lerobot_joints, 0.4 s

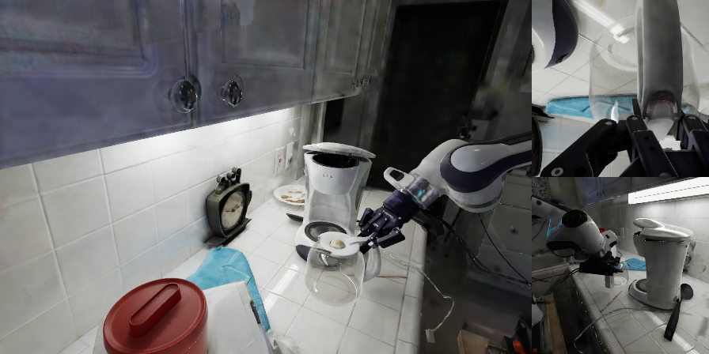R joints 33 -46 -71 -156 -2 150 -73, 430 -138 139, 52 46 -72, -66 75 1, 29. Camera 380 523 550, 41 -84 -36, -89 -46 4
{"j1.pos": 33.1, "j2.pos": -46.4, "j3.pos": -70.5, "j4.pos": -156.0, "j5.pos": -2.3, "j6.pos": 149.6, "j7.pos": -73.1, "grip.pos": 33}

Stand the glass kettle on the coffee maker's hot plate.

{"j1.pos": 21.8, "j2.pos": -42.7, "j3.pos": -49.7, "j4.pos": -163.8, "j5.pos": 1.2, "j6.pos": 165.3, "j7.pos": -49.8, "grip.pos": 0}
